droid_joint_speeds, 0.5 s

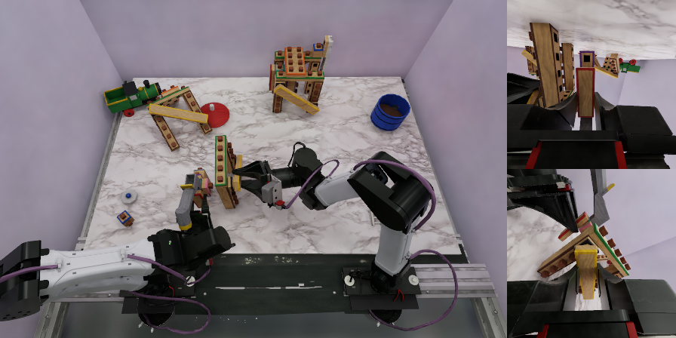R joints 41 111 42 68 -57 -54, 255 87 131, -15 99 -1, 60 10 80, 31. L joints -73 49 18 -32 -53 116, 199 195 109, 84 -1 -55, -5 99 -10, 31. Camera -107 49 848, 48 -1 -88, -1 -100 0

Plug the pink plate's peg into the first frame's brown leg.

[0.04, -0.10, -0.11, -0.04, 0.23, -0.04, 0.67, 0.00, 0.00, 0.00, 0.00, 0.00, 0.00, 1.00]
